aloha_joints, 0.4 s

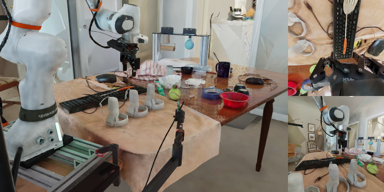R joints 3 12 -7 -127 11 143 11, 566 -22 138, 9 10 -99, 40 91 12, 76. Camera -578 -729 492, 83 45 -34, 48 -88 0
[0.052, 0.218, -0.124, -2.219, 0.189, 2.497, 0.191, 0.90]

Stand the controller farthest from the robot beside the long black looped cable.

[0.010, 0.126, -0.191, -2.277, 0.063, 2.409, 0.169, 0.90]
